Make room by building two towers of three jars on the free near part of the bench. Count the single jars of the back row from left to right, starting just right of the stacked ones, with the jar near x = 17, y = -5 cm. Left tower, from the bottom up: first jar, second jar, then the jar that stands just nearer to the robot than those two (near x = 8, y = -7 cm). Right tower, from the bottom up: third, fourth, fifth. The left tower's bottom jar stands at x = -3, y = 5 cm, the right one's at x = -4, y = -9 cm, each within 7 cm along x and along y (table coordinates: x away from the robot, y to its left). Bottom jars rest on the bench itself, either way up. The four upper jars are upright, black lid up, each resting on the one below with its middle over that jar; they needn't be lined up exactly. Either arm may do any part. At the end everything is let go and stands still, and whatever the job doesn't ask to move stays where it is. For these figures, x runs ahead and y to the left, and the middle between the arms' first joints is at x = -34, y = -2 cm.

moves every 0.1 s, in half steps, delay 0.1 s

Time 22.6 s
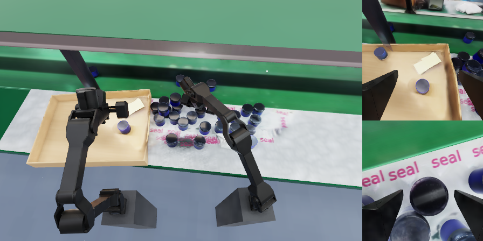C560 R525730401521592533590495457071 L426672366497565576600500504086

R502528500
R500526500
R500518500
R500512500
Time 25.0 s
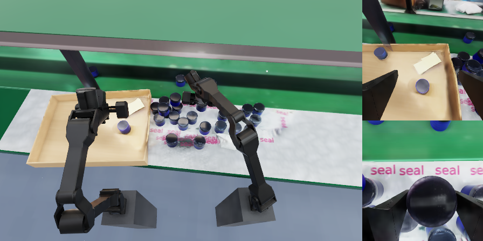C560 R523719401509592537599497484054 L426672366497565576600500504086

hold
R477502483
R421504442498494500490
R362508386498488500490
R333510341498482500490
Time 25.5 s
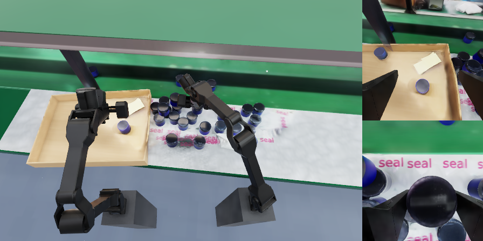C560 R509719390508593537599496488054 L426672366497565576600500504086

R342512319500482500490
R379508335502486500490
R430504388502492500490
R476502455
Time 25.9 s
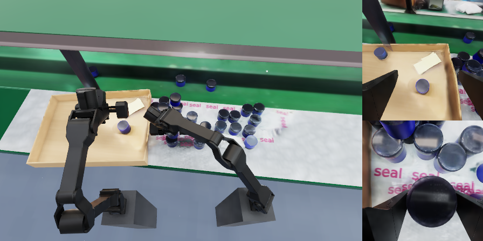C560 R483721358504592539600497498054 L426672366497565576600500504086

R498502494
R502500504
hold
hold
